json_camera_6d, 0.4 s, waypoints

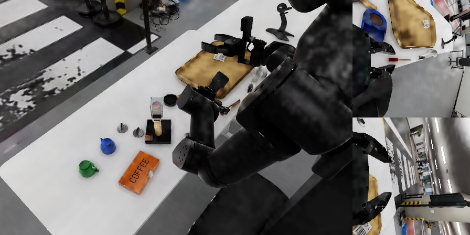R 129 -343 1099, -78 -37 51, 63 -49 60, 97. L 210 -48 1127, 54 8 84, 64 60 -47, 38. Camera 918, 0 -62 -79
{"right": {"position": [0.129, -0.343, 1.099], "rotation": [-0.024, -0.788, -0.615, 0.629, -0.490, 0.603], "gripper": 0.097}, "left": {"position": [0.210, -0.048, 1.127], "rotation": [0.543, -0.792, -0.278, 0.641, 0.605, -0.473], "gripper": 0.038}}

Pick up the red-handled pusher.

{"right": {"position": [0.129, -0.343, 1.099], "rotation": [-0.024, -0.788, -0.615, 0.629, -0.490, 0.603], "gripper": 0.097}, "left": {"position": [0.226, -0.036, 1.163], "rotation": [0.554, -0.786, -0.276, 0.635, 0.613, -0.471], "gripper": 0.037}}
